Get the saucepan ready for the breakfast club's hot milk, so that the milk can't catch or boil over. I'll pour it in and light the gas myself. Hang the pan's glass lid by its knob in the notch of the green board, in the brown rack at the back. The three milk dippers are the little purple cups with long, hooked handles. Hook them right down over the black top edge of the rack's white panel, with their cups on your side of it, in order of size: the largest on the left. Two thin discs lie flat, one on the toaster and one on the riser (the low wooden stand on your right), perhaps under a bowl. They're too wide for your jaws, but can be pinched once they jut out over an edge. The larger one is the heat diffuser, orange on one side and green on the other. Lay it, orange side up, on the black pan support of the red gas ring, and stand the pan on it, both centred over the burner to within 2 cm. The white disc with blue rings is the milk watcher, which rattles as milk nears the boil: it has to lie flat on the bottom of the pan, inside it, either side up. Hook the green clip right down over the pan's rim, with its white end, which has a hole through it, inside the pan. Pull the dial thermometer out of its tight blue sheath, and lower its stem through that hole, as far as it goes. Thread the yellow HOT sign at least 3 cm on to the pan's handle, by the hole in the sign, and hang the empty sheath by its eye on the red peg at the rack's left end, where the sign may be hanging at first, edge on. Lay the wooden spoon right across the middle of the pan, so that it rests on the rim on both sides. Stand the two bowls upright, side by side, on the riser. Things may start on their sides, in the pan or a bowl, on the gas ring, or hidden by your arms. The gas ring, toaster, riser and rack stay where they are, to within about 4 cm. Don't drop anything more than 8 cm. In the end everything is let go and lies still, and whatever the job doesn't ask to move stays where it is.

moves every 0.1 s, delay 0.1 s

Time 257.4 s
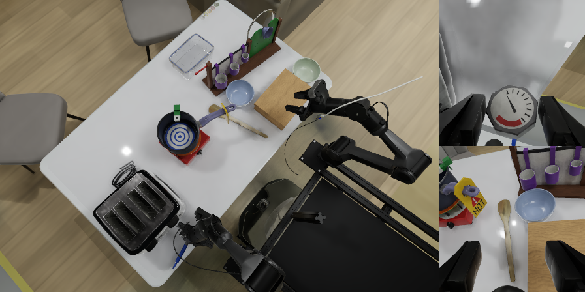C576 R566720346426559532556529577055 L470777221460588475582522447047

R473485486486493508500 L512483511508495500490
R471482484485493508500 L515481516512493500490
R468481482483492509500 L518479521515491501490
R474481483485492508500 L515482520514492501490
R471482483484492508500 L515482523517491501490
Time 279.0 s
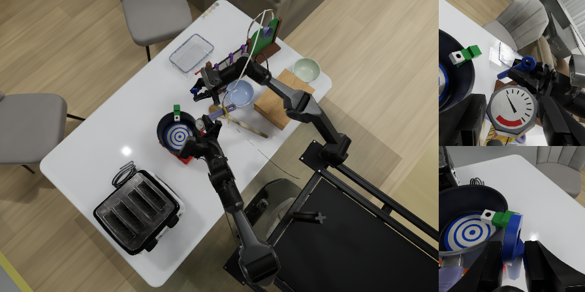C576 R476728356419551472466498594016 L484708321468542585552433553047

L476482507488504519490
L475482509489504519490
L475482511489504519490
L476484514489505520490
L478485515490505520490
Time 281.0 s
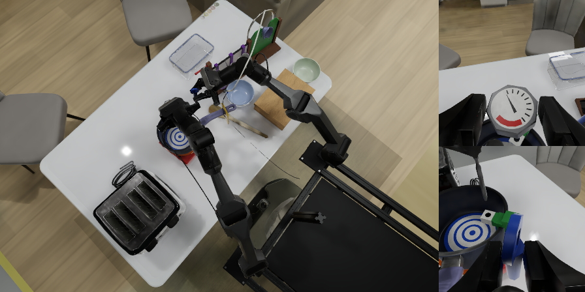C576 R476728356419551472466498594016 L457710338447548570582506558047

L511476496504502500490
L511476496505502500490
L512476496505502500490
L511478496504502500490
L508482498504502500490
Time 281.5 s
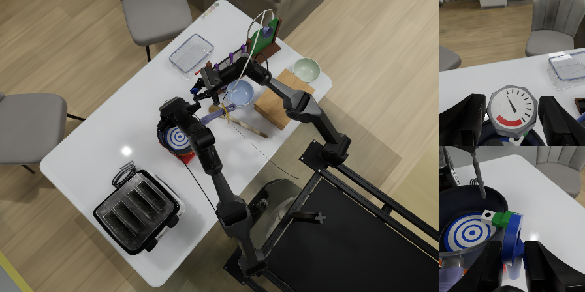C576 R476728356419551472466498594016 L459707337447547571582506557047

L505490499
L502496499
hold
L500502501
L499503501
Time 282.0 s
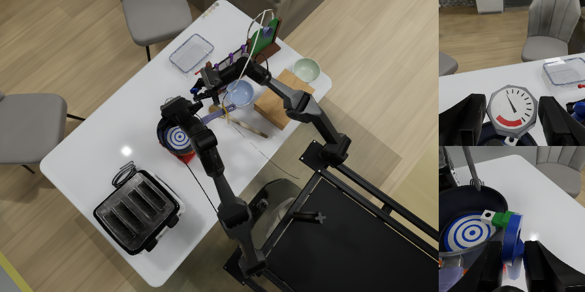C576 R476728356419551472466498594016 L460703337448545573583505556047

L499503501
L499502501
L499502501
L499502501
L499502500
hold
L499502500
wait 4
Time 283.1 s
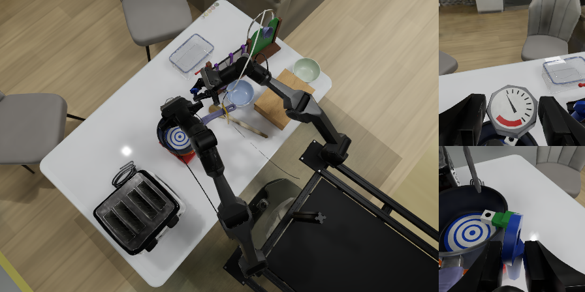C576 R476728356419551472466498594016 L460704337448545573583505556047

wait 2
L499506501498499500490
L497514502497499500490
L495519502496499500490
L495521503495499500490
L494517502496499500490
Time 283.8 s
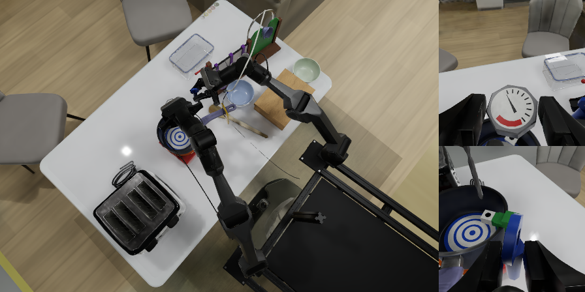C576 R476728356419551472466498594016 L460708338449547572583506556047

L495511501497498500490
L496510500
L497509500
L498510499
L499508499
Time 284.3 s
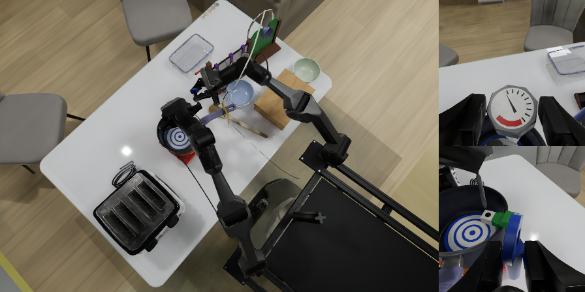C576 R476728356419551472466498594016 L458714338449550569583507556047

L499502499
L500497499
L500494498
L500495498
L500495498
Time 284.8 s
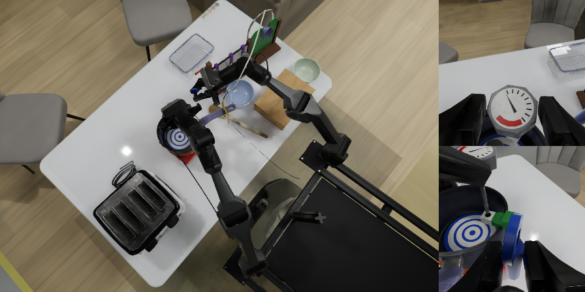C576 R476728356419551472466498594016 L458717339448551569582507556047

L501495498
L501494498
L500494498
L501495499
L501496499
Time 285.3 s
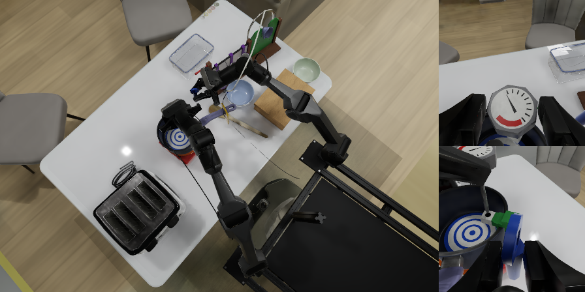C576 R476728356419551472466498594016 L458716339448550569582508557047

L501497499
L501498500
hold
hold
hold
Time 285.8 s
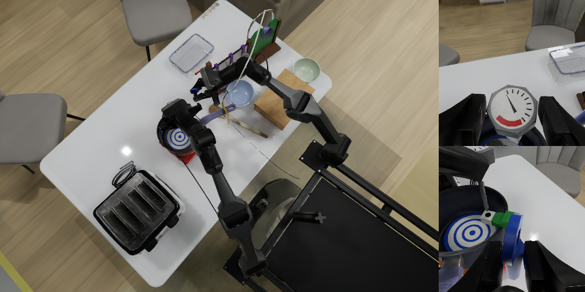C576 R476728356419551472466498594016 L458715339447549569582508557047

L499502500
L499503500
L499502500
L499503500
L499503500
L499503500
L500502500
L499503500
L499502500
hold
L500502500
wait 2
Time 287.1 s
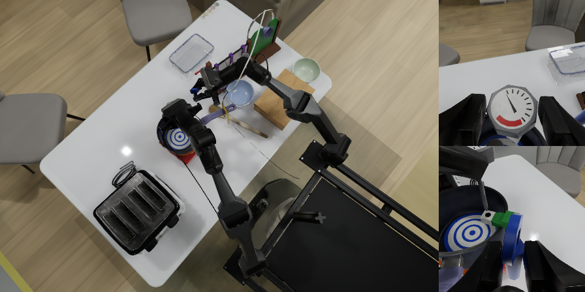C576 R476728356419551472466498594016 L458715338447550569582508557047

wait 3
L500500500
L500501500500501500490
L500503500
L500504501
L501505501
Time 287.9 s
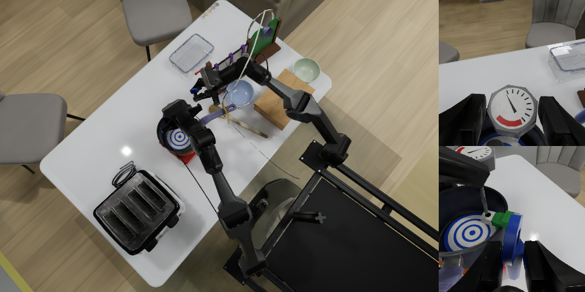C576 R476728356419551472466498594016 L458717339448551569582508556047

L501502500
L501501499
L500500499
L500500499
L500501498
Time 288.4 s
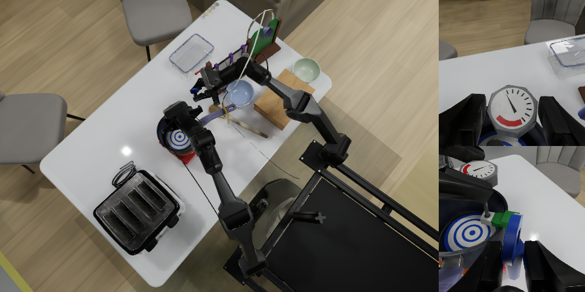C576 R476728356419551472466498594016 L459722339449551569583508556047

L500501498
L500501498
L500501499
L499501499
L499501499
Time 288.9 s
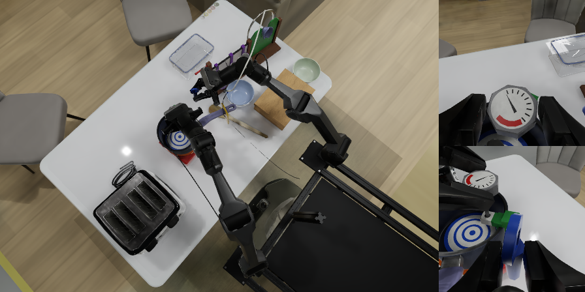C576 R476728356419551472466498594016 L459725339449551569583508556047

L500501499
L500501499
L500501499
L500501498
L500501499
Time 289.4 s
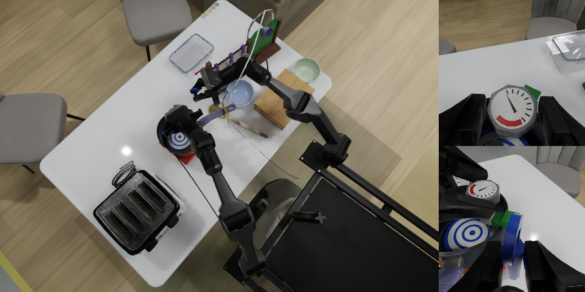C576 R476728356419551472466498594016 L458729339449551569583508556047

L500501499
L500501499
L500502499
L500501498
L500501499
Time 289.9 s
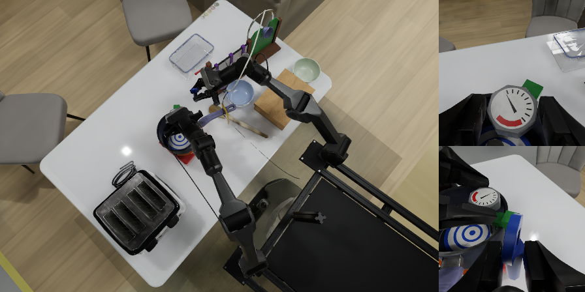C576 R476728356419551472466498594016 L458733339448551569582508556047

L500502499
L500502499
L500502500
hold
hold
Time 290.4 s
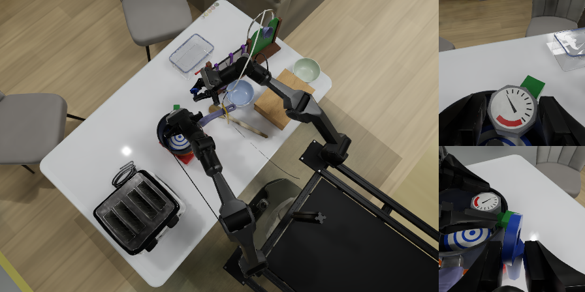C576 R476728356419551472466498594016 L458735339448550569582508556047

hold
hold
hold
hold
hold
L501499499500500500515
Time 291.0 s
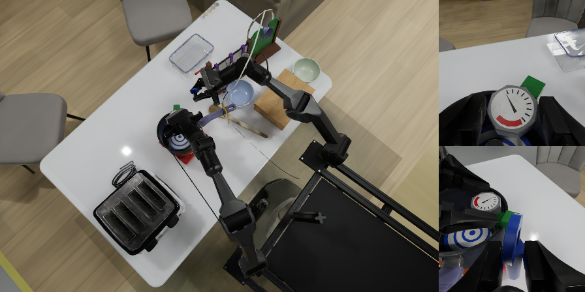C576 R476728356419551472466498594016 L458735339448550569582508556047

L501499499500500500515
L500499500500500500513
hold
hold
hold
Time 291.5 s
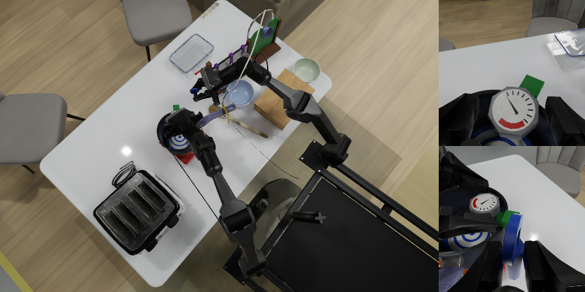C576 R476728356419551472466498594016 L458735339448550569582508556060

hold
L505497493
L509495486
L513492481499500500500
L515490480
L513489479497501498500
L511489477496502496500
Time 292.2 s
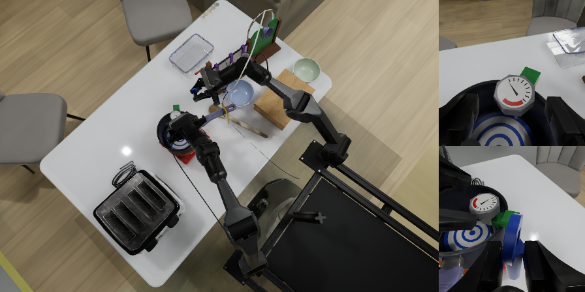C576 R476728356419551472466498594016 L462731332448550569582508556060

R507500506496505495490 L504488483494506493500
R514501513492511490490 L499488489494510490500
R517502516490516487490 L495488497495515490500
R518500519489518487490 L496488503497520490500
R515502521490520488490 L500494509500523493500
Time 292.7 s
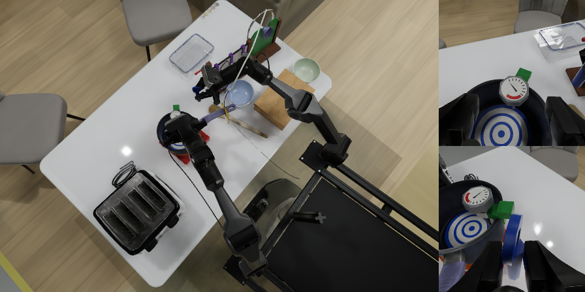C576 R479729359421558478480510597016 L463718328463556574590503543060

R511506521490521488490 L503497511502525494500
R506513521493522489490 L506498514505526495500
R501518521495523490490 L508497516507526496500
R494525520500523491490 L510500518509525498500
R489528518504523492490 L511502520510525499500
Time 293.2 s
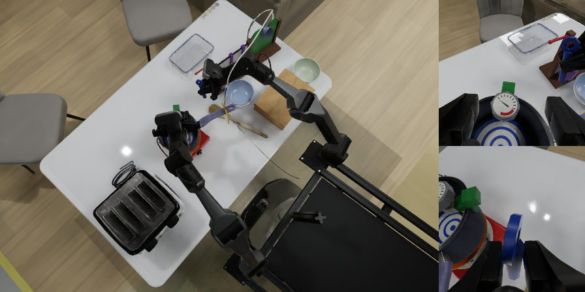C576 R482735366427568492509522597016 L463715331486553584599501515060

R484530520510521494490 L512507524512524499500
R482531524516520496490 L513511526513523499500
R483523527518518500490 L515516527513521498500
R485512526518516503490 L515516525513519497500
R487502524516513505490 L515513521512516496500
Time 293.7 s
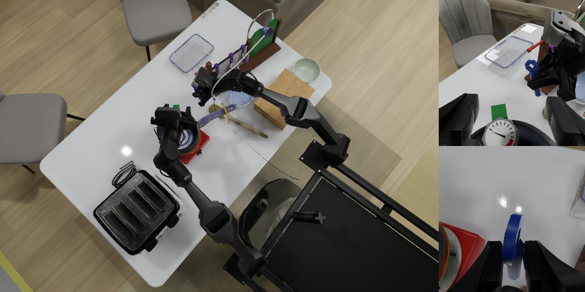C576 R475749370434573520536508593016 L464721342509541591599509487060

R488494524515513508490 L514505513509512494500
R490490524513513509490 L513497506506508493500
R491487522512512510490 L513492501505506493500
R493486518510508508490 L513490500504506492500
R494484516509507508490 L513491500504506492500
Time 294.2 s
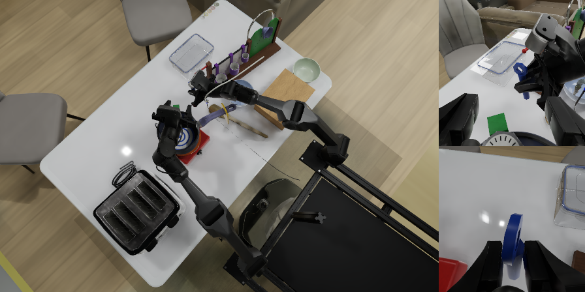C576 R472751375434565536551504586016 L464724345513537592598512481060

R494484516509507509490 L513491500504505492500
R494483517508507510490 L511494499503504492500
R494482517508507511490 L507496500502503493500
R495482515509505509490 L505495499502502496500
R496483512509503506490 L503495500502501498500
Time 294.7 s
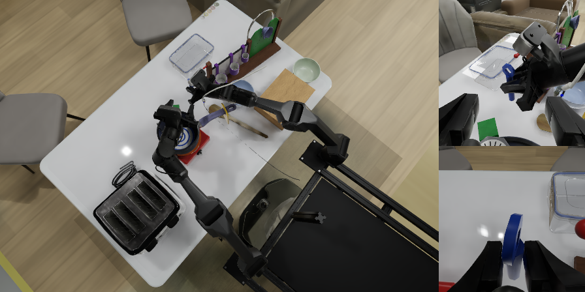C576 R470751378432560543558508581016 L466723345519534592597507478060

R497483509509501504490 L501498500
R498483508509500503490
R498481508509499503490
R498481507509499503490 L500498500
R499484506508499502490 L500498500
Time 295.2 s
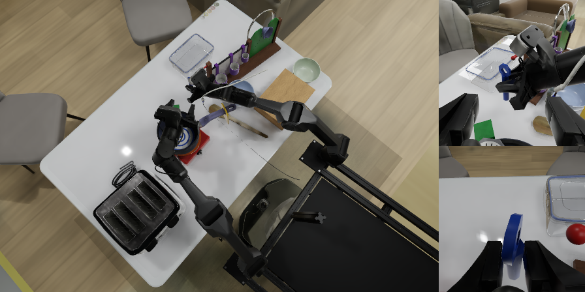C576 R470751380432557546560509579016 L467723345520533592597505477060

R500487505506499501490
R501490503504500501490
R501492501
R500493500
hold
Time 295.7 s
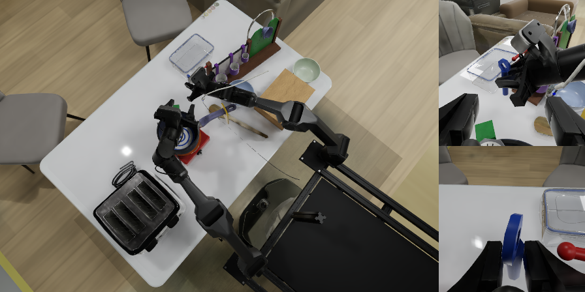C576 R469747382431553549560504580016 L467722345520533592597506477060

hold
hold
R503502503501501499490
R506502505501502498490
R508503506502503498490
R507503505502503498490
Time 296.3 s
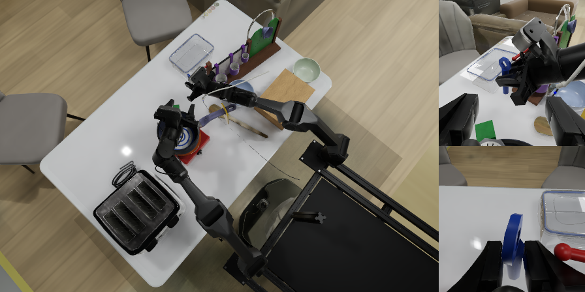C576 R470747382431553550560503580016 L467722345520533592597506477060

R507504505502503498490
R507505506502503499490
R508505506501503499490
R505504504
R504504503
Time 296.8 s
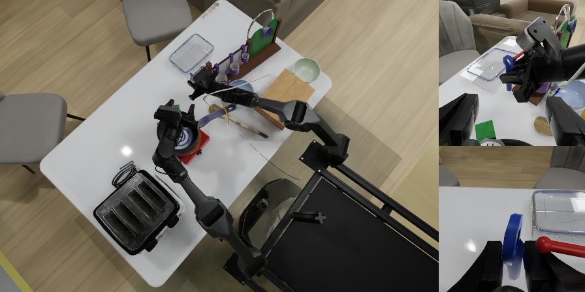C576 R472747383433552554563501578016 L467722345520533592597506477060

R503504503
R502505502
R502505502
R502505502
R502505502
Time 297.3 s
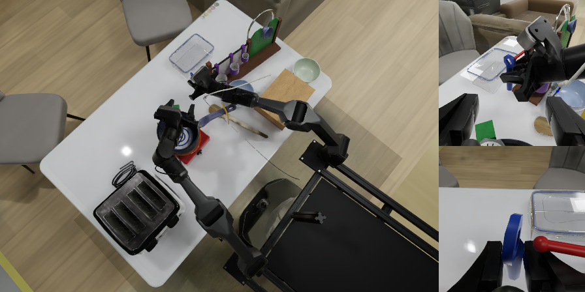C576 R473747384434552554564501577016 L467722345520533592597506477060

R502503502
R501502502
R501501502
R501501502
hold
hold
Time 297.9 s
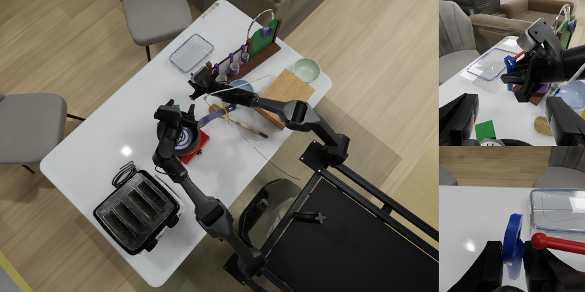C576 R473748384434552554564500577016 L467722345520533592597506477060

hold
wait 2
R502500501
R503500502
R504499503
R504497503
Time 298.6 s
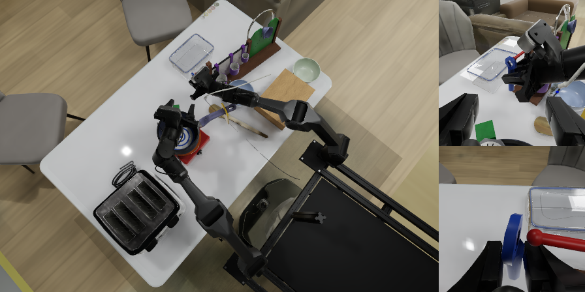C576 R474749385435553554564500577016 L467722345520533592597506477060

R504497503
R504497503
R504497503
R505498504
R507499507
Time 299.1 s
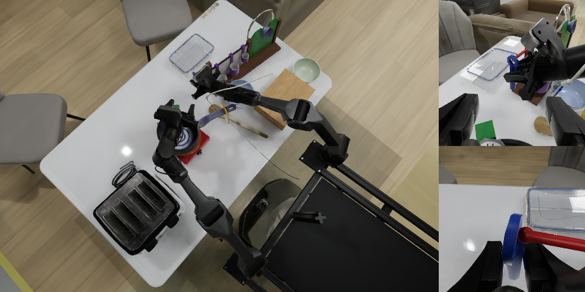C576 R475748385434552554563500578016 L467722345520533592597506477060

R508501508
R510502510
R512502512499502498490
R514502513499503498490
R500500500500500500490
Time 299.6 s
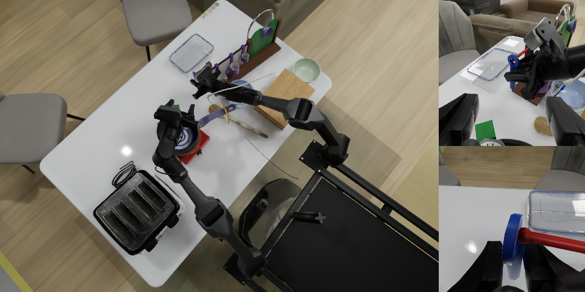C576 R475748385432551552561500579016 L467722345520533592597506477060

R500500500500500500490
hold
hold
R496499497
R491498493
R487497491500502500490
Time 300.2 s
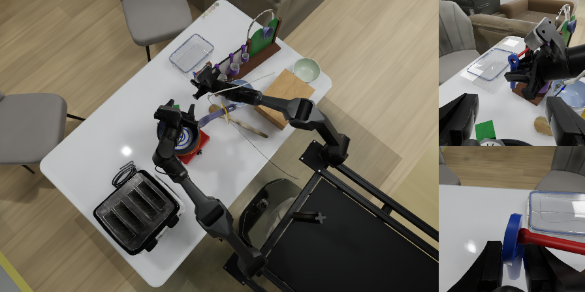C576 R475747385432550553561499579016 L467722345520533592597506477060

R485499489499503499490
R484500488498503499490
R485499488498503499490
R493499493
R500499497
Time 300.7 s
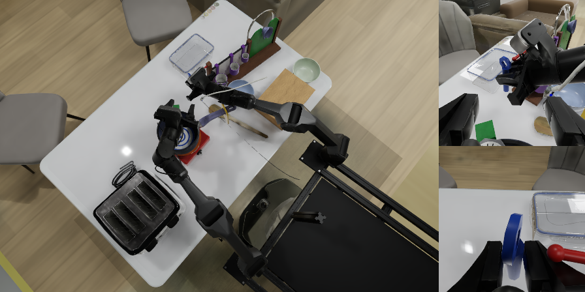C576 R470747383435552556565500576016 L467722345520533592597506477060

R504499500
R506499503
R505497504
R505495505
R505495504
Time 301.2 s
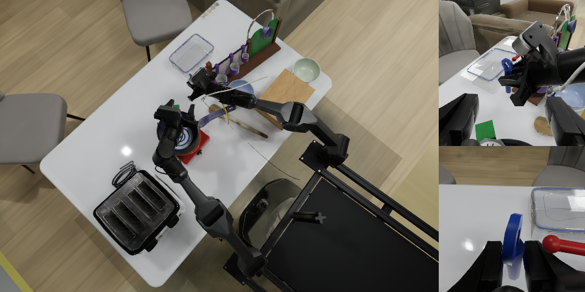C576 R472749384435553555565500576016 L467722345520533592597506478060

R506496504
R503496502
R501497501
R499497499
R499498498500499500490
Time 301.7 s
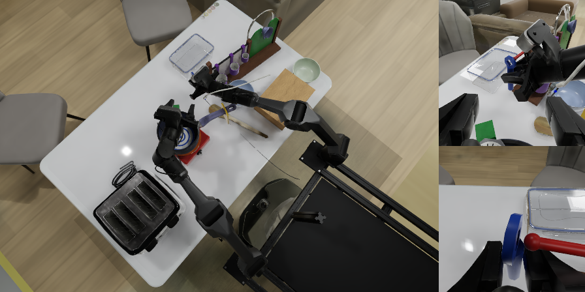C576 R474748385435553555565500576016 L467722345520533592597506477060

R499498498
R498498498
R498498498
R499498498
R499500498
R499500498
R499500498
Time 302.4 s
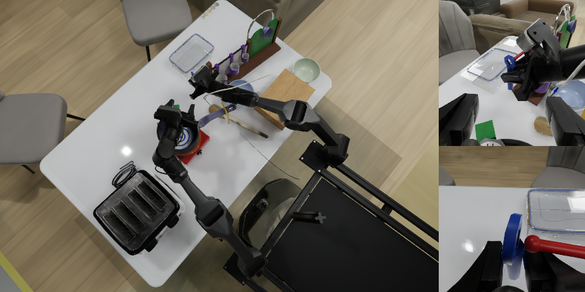C576 R473748385435552555564500577016 L467722345520533592597506478060

hold
hold
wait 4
R501501499
R503502499
R504502500
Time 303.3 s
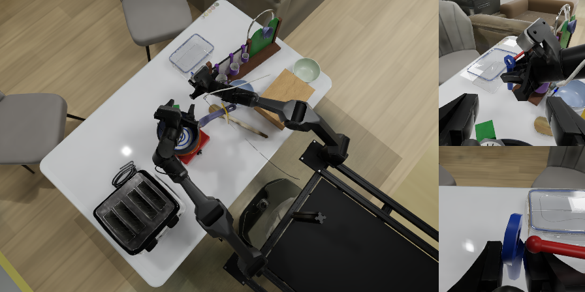C576 R473748385435553555564500577016 L467722345520533592597506478060

R504501502
R504497503
R505496505
R506496507
R506497507
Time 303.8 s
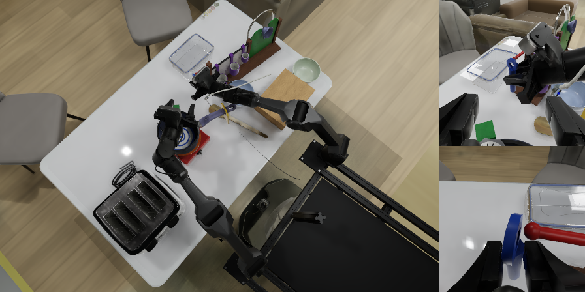C576 R475750384435554554564500577016 L467722345520533592597506478060

R506497508500501501490
R508498510
R510498512
R512499514
R513497516
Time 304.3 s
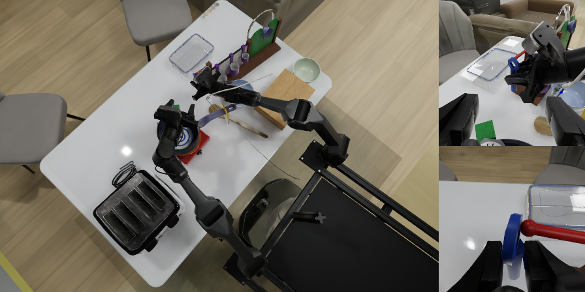C576 R475749384434553553562500578016 L467722345520533592597506478060

R514497519
R515496519500504500490
R514497519500504500490
R514497520499505500490
R514497520499505500490
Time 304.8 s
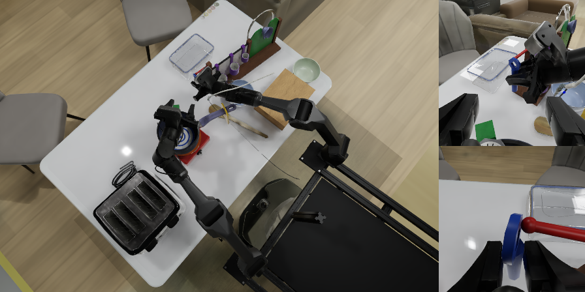C576 R476749384433553552561499580016 L467722345520533592597506478060

R514497520500505500490
R513497520499505500490
R513497520499505500490
R513497520499505500490
R513497519499505500490
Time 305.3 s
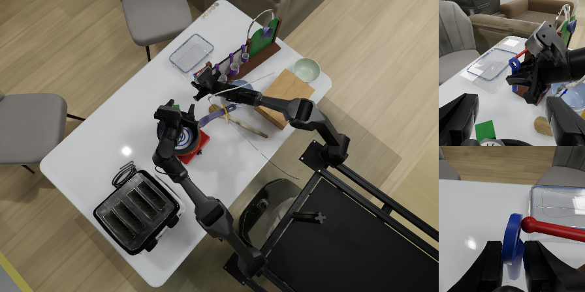C576 R476749384432553551560499580016 L467722345520533592597506478060

R503498508500503500490
R494498497500502500490
R491498493500501500490
R488496492500502500490
R485496489500502500490
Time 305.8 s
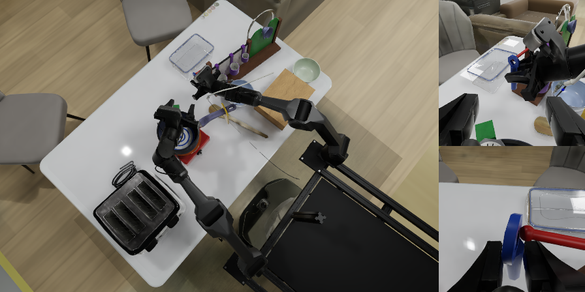C576 R475747385433552553562499578016 L467722345520533592597506478060

R483495487500502500490
R482495485500502501490
R489497489
R497497494
R502498498
